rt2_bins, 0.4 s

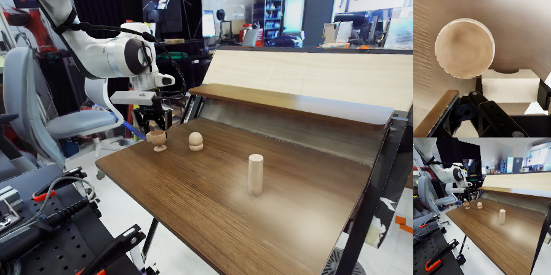R 619 252 19, 0 0 -100, -44 90 0, 62. Camera 286 -385 334, 60 67 -43, 72 -69 -7

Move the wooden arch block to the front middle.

0 127 128 129 129 129 128 194
